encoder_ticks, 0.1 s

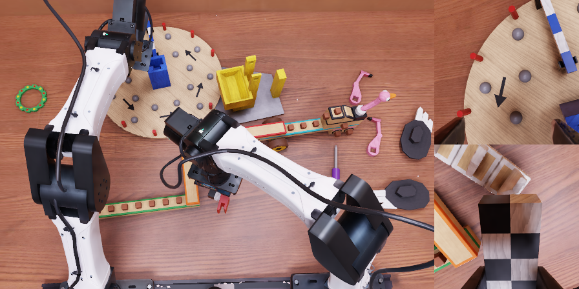R joints 48 111 89 -74 -2 71, 225 5 112, -10 -6 -99, -39 -92 9, 29. L joints -9 126 107 -42 -16 6, 543 212 137, 52 19 -83, -10 -95 -28, 56. Camera 48 24 895, 32 -2 -95, -3 -100 1
2598,3315,3063,1208,2026,2850,29,1946,3476,3266,1575,1867,2114,56

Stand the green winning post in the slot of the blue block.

2598,3315,3063,1208,2026,2850,0,1957,3388,3196,1543,1863,2232,56
